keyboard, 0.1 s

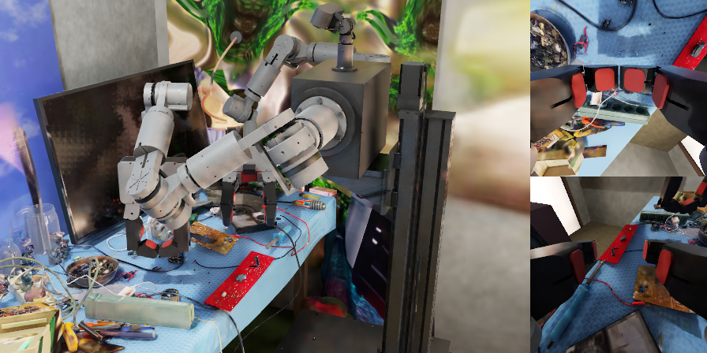R -49 761 1718, 0 47 -88, -100 0 0, 106. L -280 782 1486, 0 100 0, 100 0 -7, 0. Camera 866, 0 34 94, 100 0 0

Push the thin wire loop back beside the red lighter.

L> d3 f2
